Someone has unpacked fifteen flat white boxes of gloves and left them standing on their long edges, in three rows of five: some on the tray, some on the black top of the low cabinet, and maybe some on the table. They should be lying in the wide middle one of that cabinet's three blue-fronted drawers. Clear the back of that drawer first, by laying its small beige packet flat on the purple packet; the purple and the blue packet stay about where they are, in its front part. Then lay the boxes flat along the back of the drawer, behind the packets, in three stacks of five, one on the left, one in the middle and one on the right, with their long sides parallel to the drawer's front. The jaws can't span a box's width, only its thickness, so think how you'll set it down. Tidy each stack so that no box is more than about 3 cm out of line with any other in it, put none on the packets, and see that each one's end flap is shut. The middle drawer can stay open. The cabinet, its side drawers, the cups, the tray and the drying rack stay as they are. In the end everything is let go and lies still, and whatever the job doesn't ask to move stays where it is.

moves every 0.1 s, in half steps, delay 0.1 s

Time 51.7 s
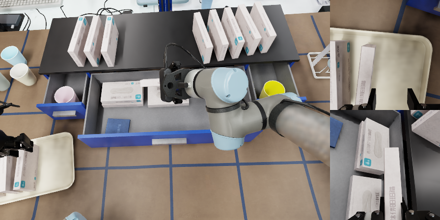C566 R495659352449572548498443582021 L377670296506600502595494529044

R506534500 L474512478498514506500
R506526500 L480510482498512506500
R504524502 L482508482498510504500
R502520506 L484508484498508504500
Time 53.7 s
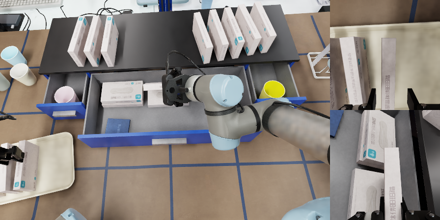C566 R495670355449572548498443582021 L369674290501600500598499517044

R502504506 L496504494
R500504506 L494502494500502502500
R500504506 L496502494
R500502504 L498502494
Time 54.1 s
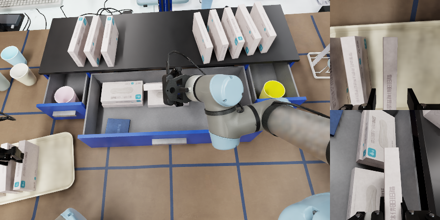C566 R496671356449572548498443582021 L368674289501600500599500517044

L500502496
L500502496
hold
hold
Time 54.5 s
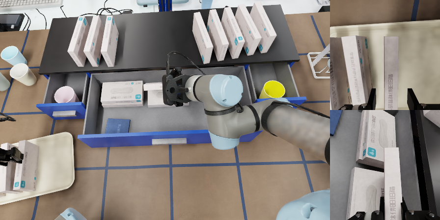C566 R496671356449572548498443582021 L368674289500600500599500516044

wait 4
R500510508 L500512500
R500520514 L500524500
R500530520 L500534500
R500536524 L502542500
R500540524 L502546500
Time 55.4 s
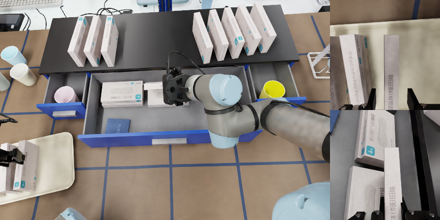C566 R496673357449571548498443582021 L368677289500600500599500516044

R500540526 L502548500
R500532520 L502550500
R500522514 L502550500
R500512506500500500534 L502536500500502500466
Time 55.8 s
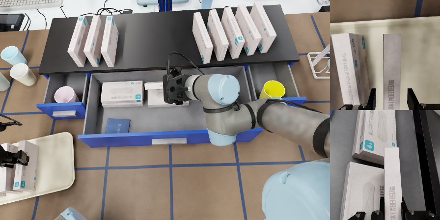C566 R496677360449571548498443582021 L368682289500600500599500516044

R500506502500500500534 L502522500500502500466
R500504500500500500534 L502510502500502500466
R500502500500500500534 L502502502
R500514498500500500527 L502498502500500500478
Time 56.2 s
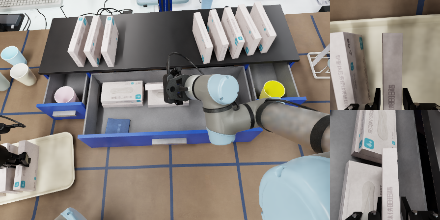C566 R496678361449571548498443582036 L368686289500600500599500516027

R500524498500500500511 L502496502500500498488
R500536496 L502496502500500498489
R500536496 L500496502500500498489
R500538494 L500486502
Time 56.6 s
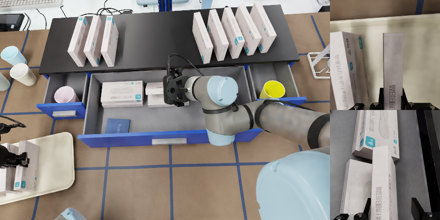C566 R496681361449571548498443582055 L368686288500600500599500516021

R500538494 L498478502
R502530484 L498470502
R502520472 L498466502
R502512462 L500464502
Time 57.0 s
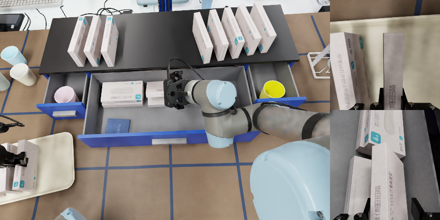C566 R496685360449571548498443582055 L368683289501600500599499516021

R502504454 L500462502
R500500462 L500462502
R500496474 L500462502
R500456456 L534444526502486494490
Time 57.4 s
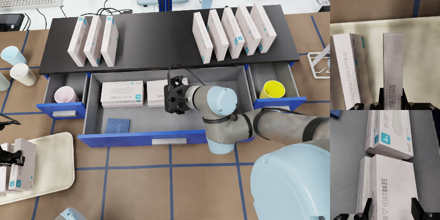C566 R496686356449571548498443582055 L368679289501600500599499516021

R501416434 L570428547502472488490
R501372440494516496491 L603412571504458484490
R502340452488532492491 L627402585506448480490
R502368470490530492491 L603422569506458484490
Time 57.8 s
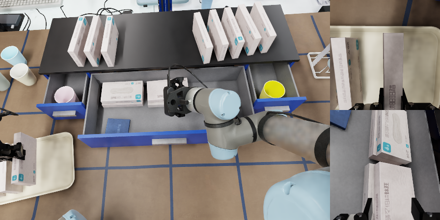C566 R496678350450572549499443582055 L375672293504600501597496525021

R526378518486540490490 L609420571506456482490
R551392560484546490500 L613416575508454482490
R573394595480552490500 L625408583510450480490
R563418583482542492500 L601426567508460484490
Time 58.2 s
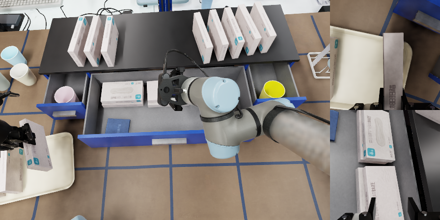C566 R498663351461576551510448585046 L388662302511599505589488543021

R571416595480546492500 L609420571510456484490
R577414603480548492500 L613416575512454484490
R585406617476554492500 L625408585514448482490
R569424593482542494500 L601426567512460486490
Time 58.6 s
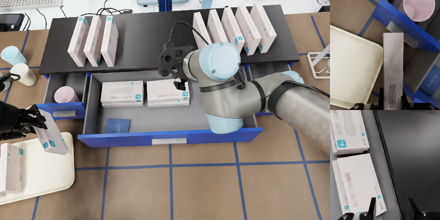C566 R507653364474582551526455585045 L401652311516598512578480559021

R573424599480546494500 L607420573514456486490
R577420603478546494500 L613416575514454486490
R585410617474552494500 L625408585518450486490
R569428593480542496500 L601426569514460488490
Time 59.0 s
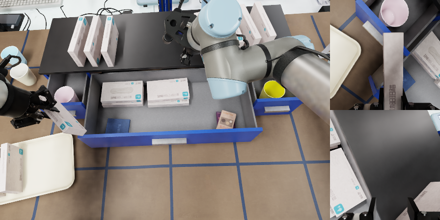C566 R516643376486587548541461583045 L414642320519596521564472571021

R573422599478544496500 L607422573516458488490
R555446570482538498500 L587450557512466490490
R540464550484534498500 L570474547510472492490
R526482530484530500500 L556496537508476494490
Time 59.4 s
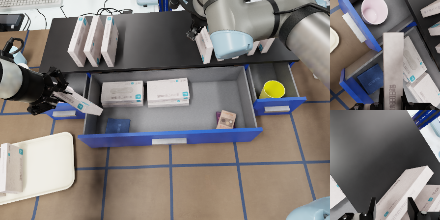C566 R524634388495591542555468577045 L426634328519594530550465579021

R516494516486526500500 L546512532508480496490
R510500510488524500500 L540522528508482496490
R508502506488522500500 L536528524506484498490
R506504504488522500500 L536530524506484498490
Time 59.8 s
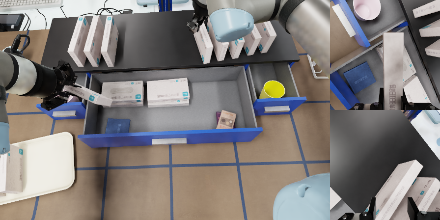C566 R526633391500593536564472572045 L432634333518592535542461582021

R504504502488522500500 L534530522506486498490
R504504502488522500500 L534530522506486498490
R504504502488522500500 L534530522506486498490
R504504502488522502500 L534530522506486498490
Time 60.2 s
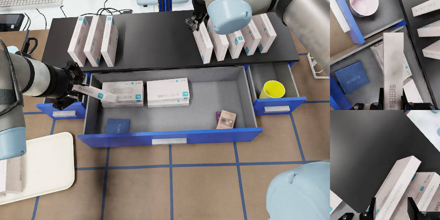C566 R527633392503595532570476567045 L436637335516591538536458583021

R504504502488522502500 L534532522506484498490
R504504502488522502500 L534532522506484496490
R504504504488524502500 L534532522506484496490
R504504504488522502500 L534530522506486498490
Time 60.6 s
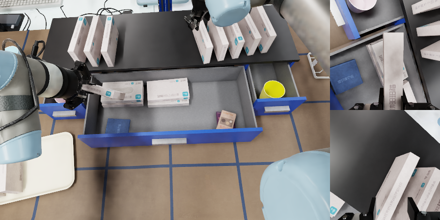C566 R527634393504596527576479561045 L440641338515590542530456585021

R506506504488522502500 L534532524506486498490
R506506502488522502500 L532532524506486498490
R506506502488522502500 L530534524506484498490
R504506502488522504500 L530534524506484498490
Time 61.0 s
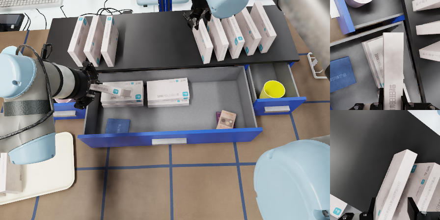C566 R528635393506597522582483555045 L444644341513588545524453585021

R504504502488522504500 L528534524506484498490
R504504504488522504500 L524536524506486498490
R504504504488522504500 L520538526506486498490
R504504504488522504500 L516540526506486498490
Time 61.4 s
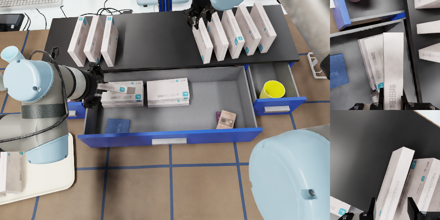C566 R528635394506598516587487548045 L447648344510587548518451585021

R504504502490522504500 L514540528506484500490
R504504502490522504500 L512540526506486500490
R504504502490520504500 L510538526506486500490
R504504502490520504500 L508538524506486500490
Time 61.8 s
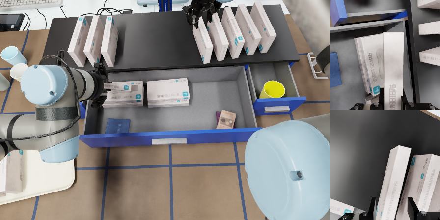C566 R529636395506599512591490541045 L448653347508586551513449585021

R504504502490518504500 L506536524506488500490
R504504502492516504500 L504534522504488500490
R504504502492516504500 L502530520504490500490
R502502502492514504500 L502528518504490500490
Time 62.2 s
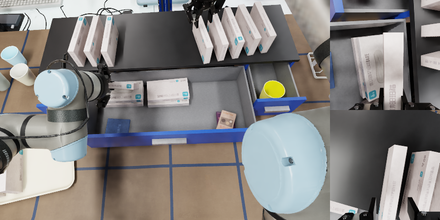C566 R529637395504600508594493534045 L449657350505585553508447584021

R502502500494512504500 L502524516504490498490
R502502500494510504500 L502522512504492498490
R502502500496510504500 L502520512502494500490
R502502500496510502500 L502518510502494500490
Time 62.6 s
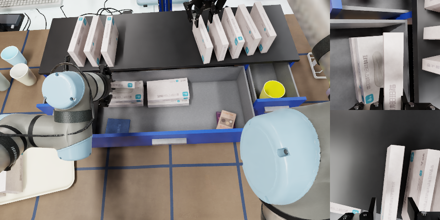C566 R530637395503600505596496529045 L449659352503584555505445584021

R502502500496508502500 L502518510
R502500500496508502500 L502516510502494500490
R502500500496506502500 L502514510
R502500498496506502500 L502512508
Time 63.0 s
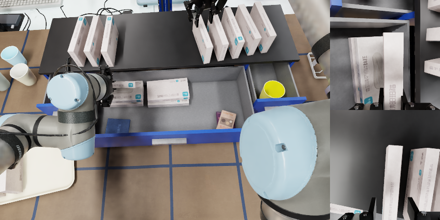C566 R530637396502600503597497526045 L449662353502583555503445583021

R502500498496506502500 L502510508502496500490
R500500498498506502500 L502508508
R500500500 L502508508
L502508506502498500490
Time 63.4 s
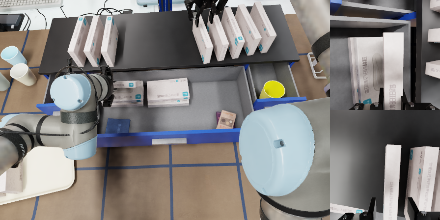C566 R530637396501600502597498523045 L449663354501583556501444583021

R500502500498502500500 L502508506
L502508506502496500490
R500502502498502500500 L502508506
L502508504
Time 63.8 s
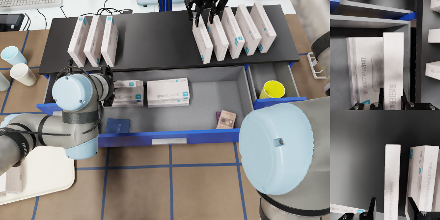C566 R530637396501600501598499522045 L449664355500583556501444583021

R500500502498504502500 L502508504
R502500502 L502506506
L502506506502498500490
R502500500498504502500 L502506506
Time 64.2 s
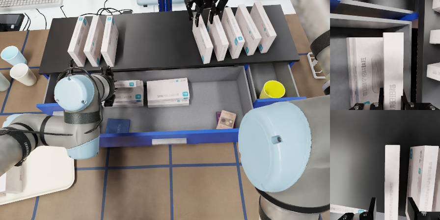C566 R530637396500600500598499521045 L449665355500583556500444583021

L502506506
L502504504
L502502502
hold
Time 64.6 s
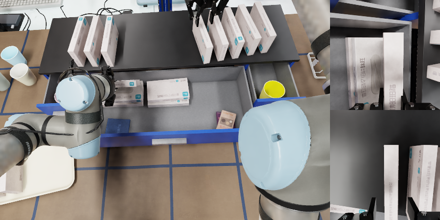C566 R530637396500600499598500519045 L449665356499582557499443582021

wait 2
R500512500 L502512506
R500524500 L502520512
R500536500 L502530518
R500544500 L502534524
R500546500 L502538526
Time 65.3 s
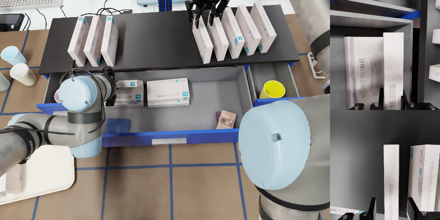C566 R530640396500600499598500519045 L449667357499582557499443582021

R500544500 L502538526
R500544500 L502530520
R502544500 L500520514
R502530500502500500465 L500512508500498500534
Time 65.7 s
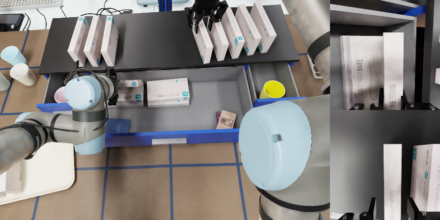C566 R530646396500600499598500519045 L449672360499582557499443582021

R502518500502500500465 L500506504500498500534
R502506500502500500465 L500502502500498500534
R500498500 L500500500500500500534
R500494500500500500476 L500512500500500500526
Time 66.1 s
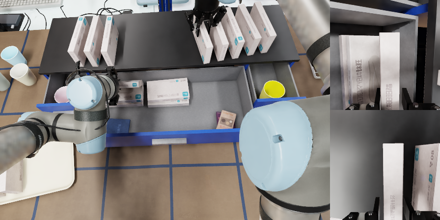C566 R530649396500600499598500519028 L449673361499582557498443582037

R500492500500500500489 L500524498500500500509
R500492500500500500491 L500536498
R500492500500500500491 L500542496
R500488500500500500491 L500546496
